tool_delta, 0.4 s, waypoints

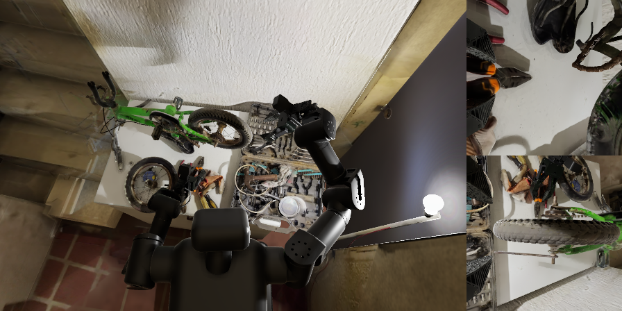R 114 953 531, -63 76 17, 26 -1 97, 70. L -203 1285 468, 24 64 73, 96 -5 -28, 43. Camera 1309, -1 92 39, 100 1 0

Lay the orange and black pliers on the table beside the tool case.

R500500500500500500501 L557509480516495487457
